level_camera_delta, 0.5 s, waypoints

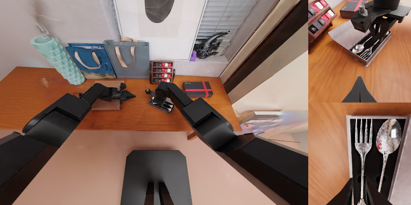R 41 600 339, -3 100 0, 44 2 90, 17. L -130 546 365, 90 40 18, 19 1 -98, 0. Base. Camera 649, 0 86 50, 100 -1 0

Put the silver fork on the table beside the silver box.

R507504500500500500501 L500500500501499500500 B499500500
